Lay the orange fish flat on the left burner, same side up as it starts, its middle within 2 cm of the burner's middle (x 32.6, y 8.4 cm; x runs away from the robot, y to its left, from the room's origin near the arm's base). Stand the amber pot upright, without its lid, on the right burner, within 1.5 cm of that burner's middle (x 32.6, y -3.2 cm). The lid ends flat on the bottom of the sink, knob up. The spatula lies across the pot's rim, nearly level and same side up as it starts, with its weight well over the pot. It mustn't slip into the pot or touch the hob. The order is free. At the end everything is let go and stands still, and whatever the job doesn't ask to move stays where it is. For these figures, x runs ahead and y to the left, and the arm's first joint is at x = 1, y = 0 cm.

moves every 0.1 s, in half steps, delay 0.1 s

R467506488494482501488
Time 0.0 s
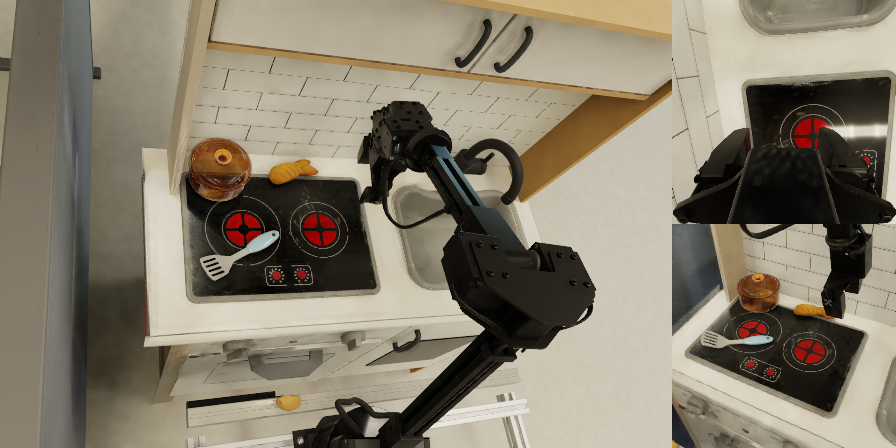C558 R564651344515598510491492599056

R433518477488466503488
R409516486487454505493
R397514493488450506500
R398516498491448506500
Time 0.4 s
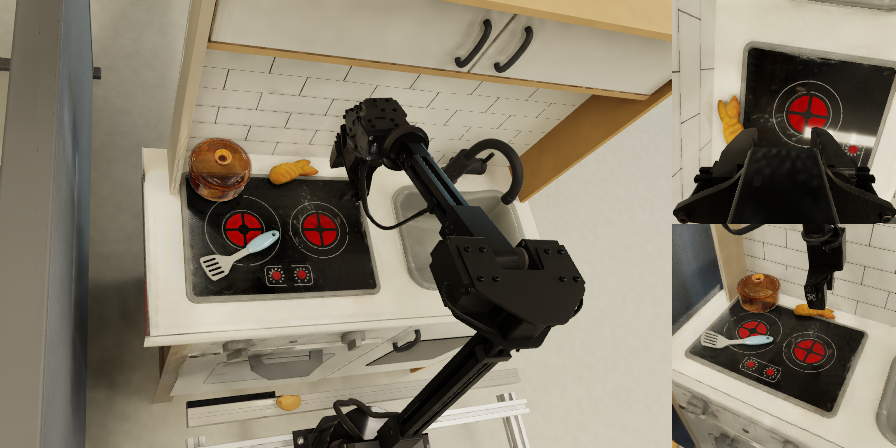C558 R551651343511599508462497592044

R398518501488448506500
R399522504488450506500
R401522511488450506500
R404524517488450506500
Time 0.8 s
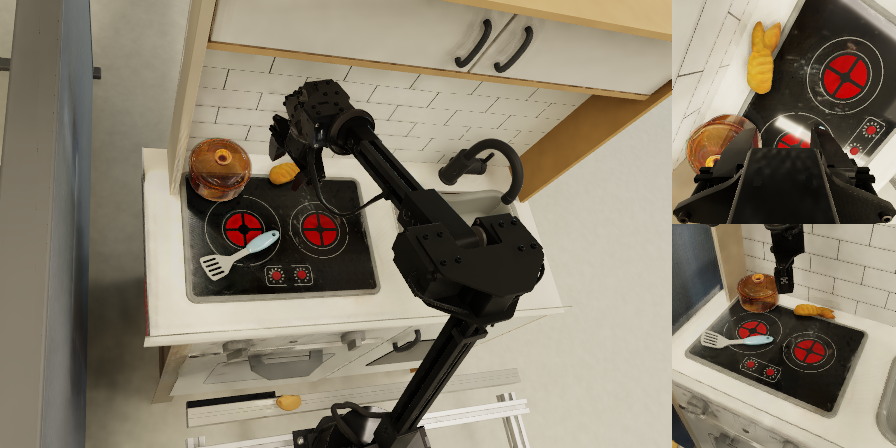C558 R532653345506600505429501571044

R407526524490450507500
R422528520491460506500
R434530519494468505500
R461522509495484504500
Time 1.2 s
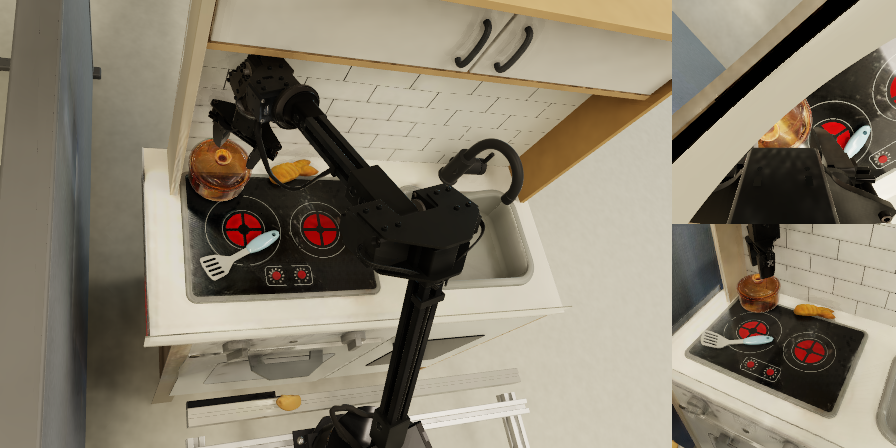C558 R517656351502600503410500544044

R484516498
R496510495
R496508495
R496508495
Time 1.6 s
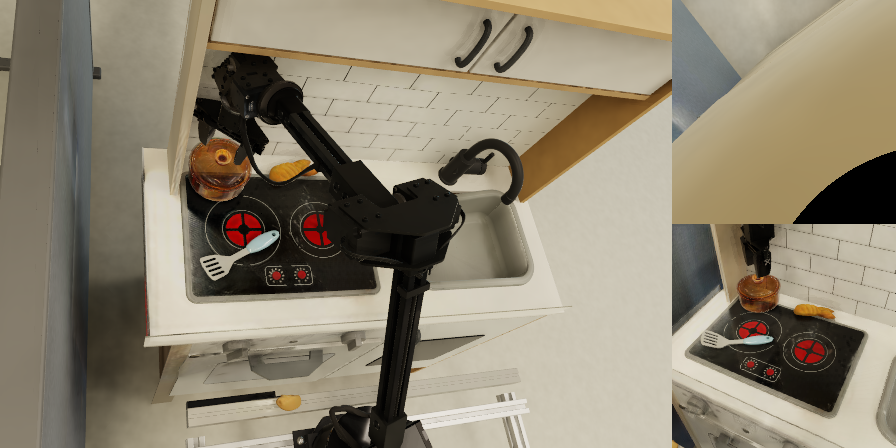C558 R516657351502600502410501543044

R495506497
R495508497
R496508495
R496508495
R496508495
R496508495
R496508495
R497506498
R500506497
R500504497
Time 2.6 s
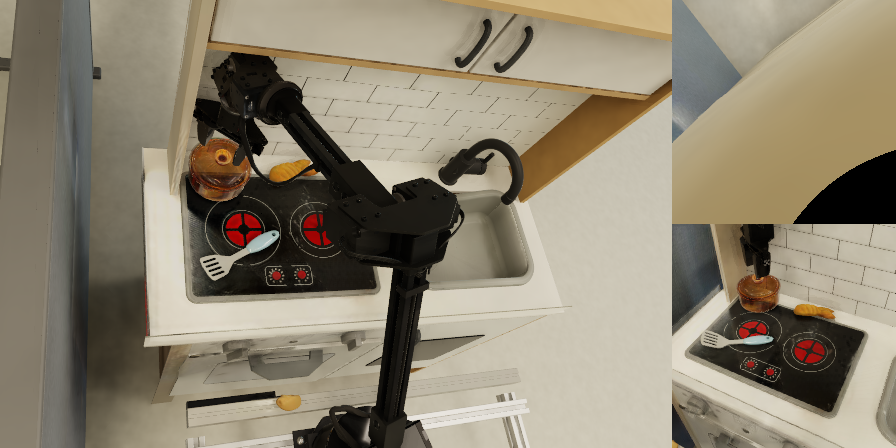C558 R515657351501600501410500543044

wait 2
R501522496
R503542492
R503542492
R502532494
R500514500500500500460
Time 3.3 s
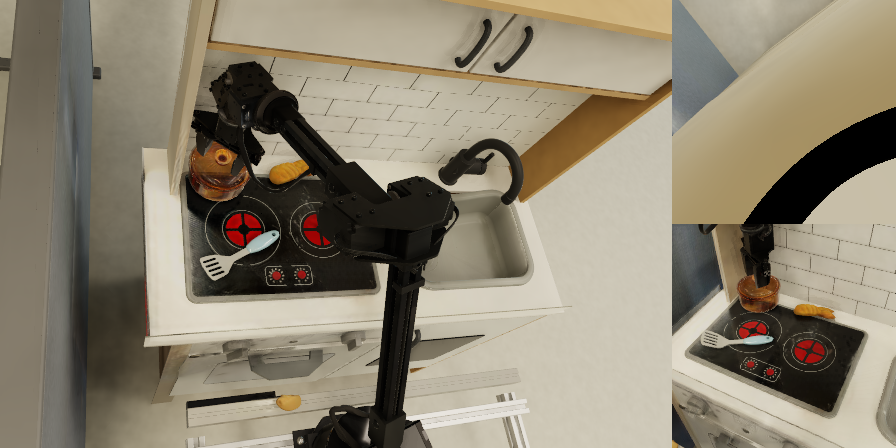C558 R516663350501600501410501543044

R500508500500500500460
R500506500500500500471
R498506499499502502479
R501506498500502500479
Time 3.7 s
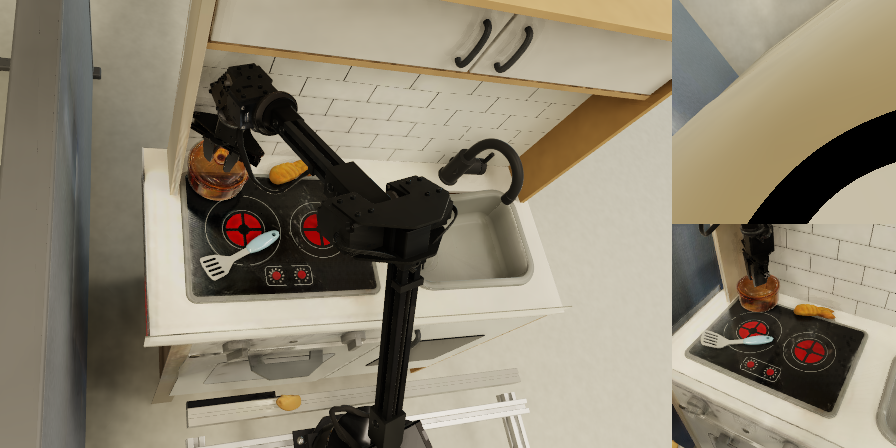C558 R516663350501600501410501543022

R501508498500500500479
R507478505503502502490
R515450510508506506490
R515460503505506503490
R515476496
R515492489497502498490
R517496487494502498490
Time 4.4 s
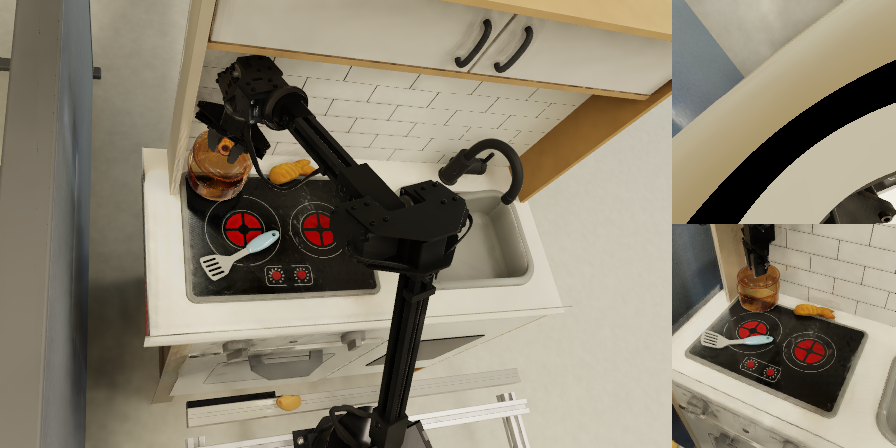C558 R517657350500600503410498544022

R517494487494502498490
R513494492
R510498497
R506500499
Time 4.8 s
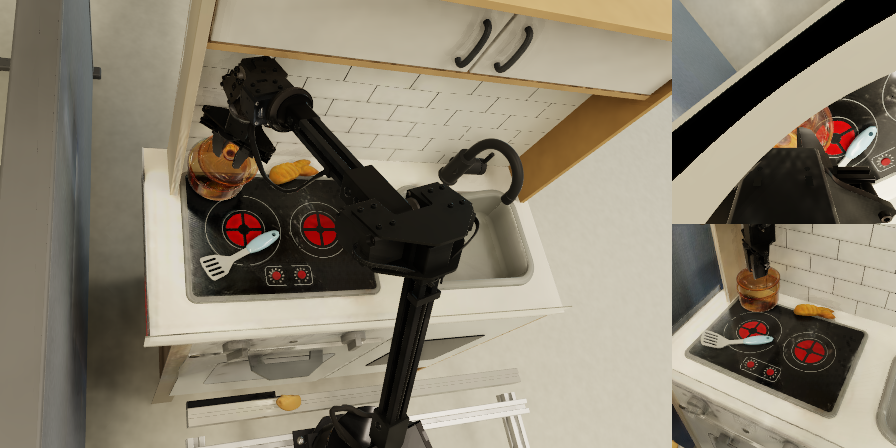C558 R518657349501600501410500544022

R506500499
R506500499
R506500499
R506500499
R506498499
R506498499
R506498499
R506500499
R506500499
R504500501
R506500499
R504498498
R504500498
R506500499
R506500499
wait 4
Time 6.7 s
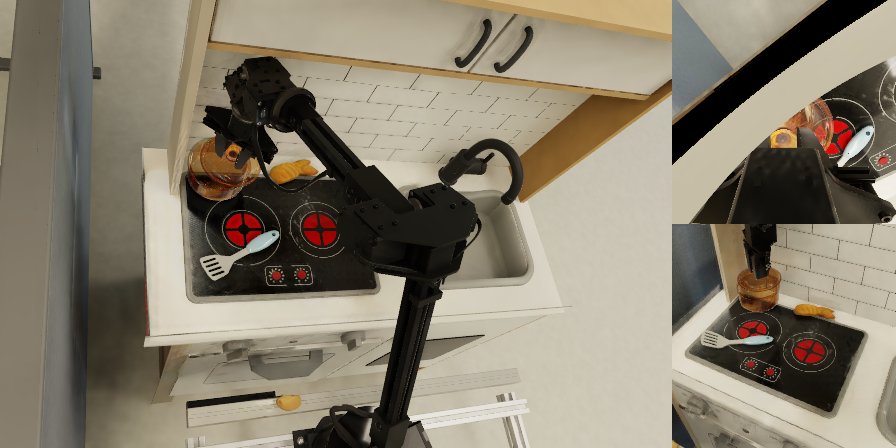C558 R519657348501600501411500545022

hold
R527500500
R556500501504500501490
R590500498
R613496497
R623498497504506501490
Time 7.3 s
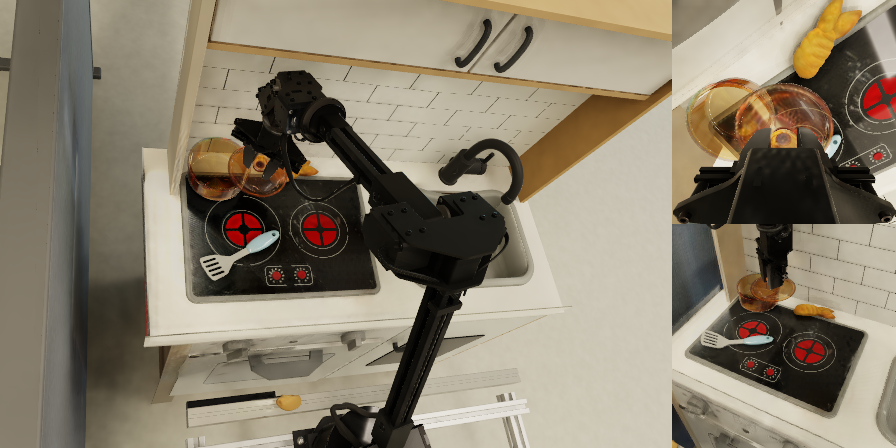C558 R534657346501600500409501542022

R626500496503506500490
R625504494503506500490
R626506496503506500490
R628514493500506500490
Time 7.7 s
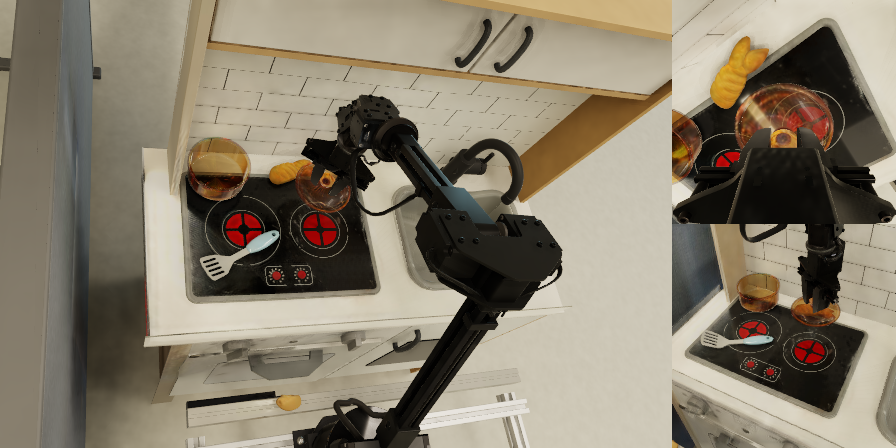C558 R558658344501600499409501542022

R627522490500508500490
R628520493503508500490
R629516499506506499490
R630522497503506500490
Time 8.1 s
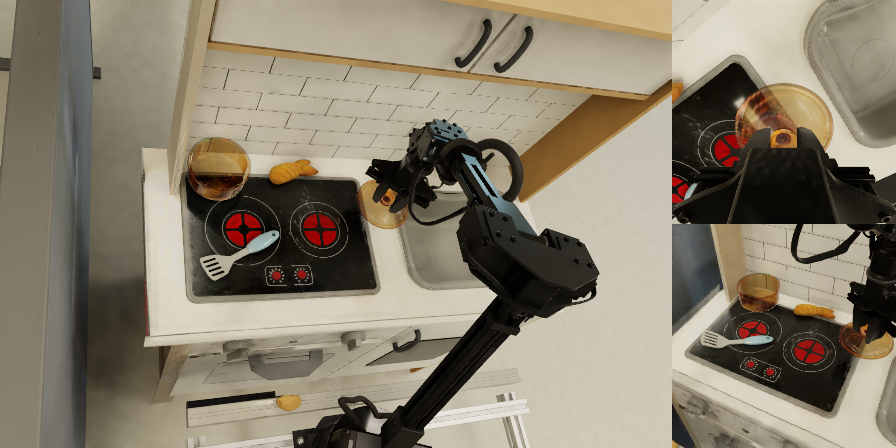C558 R581661342501600499409501542022

R628528496503508500490
R621544493503508500490
R615556491501506498490
R579562493
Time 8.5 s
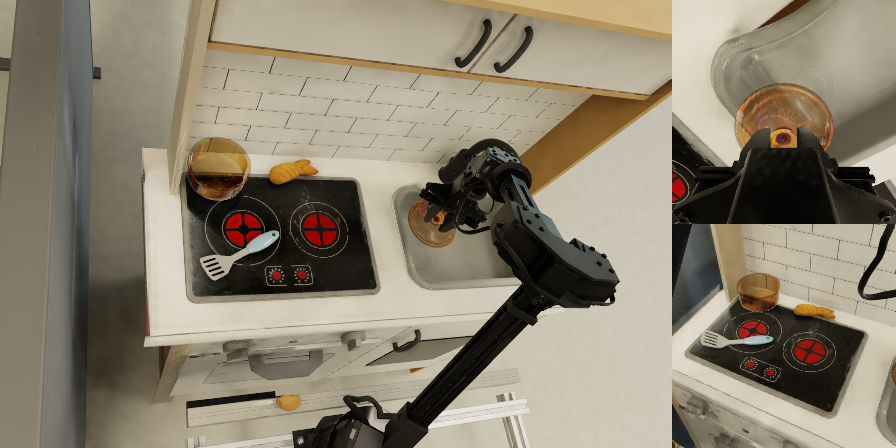C558 R604668341501600500410501543022

R547564497
R520568502
R509574504
R502566504
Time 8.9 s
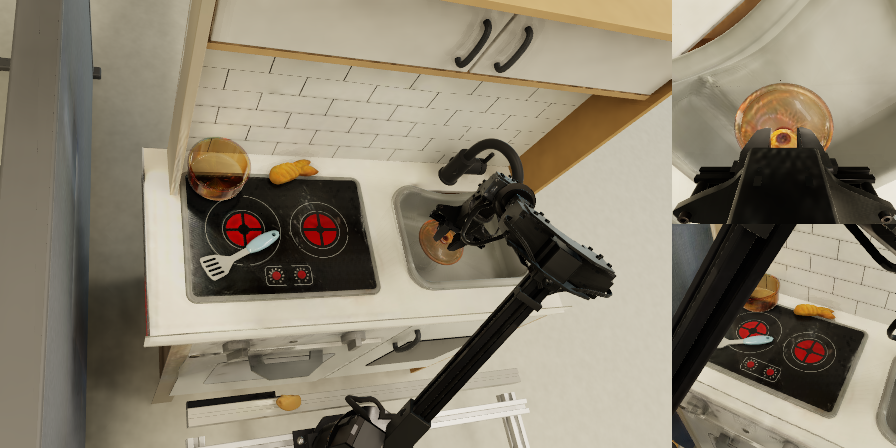C558 R609681340501600500411501545022

R502556504
R503540507
R503530507
R505516506504500498515
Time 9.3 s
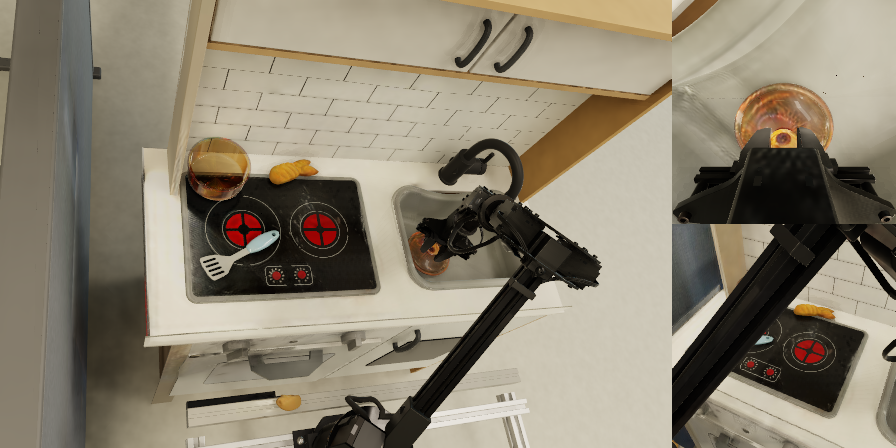C558 R609689339500600499410501545022

R505506506504500498515
R504504508504500498512
R503504507
R504504505
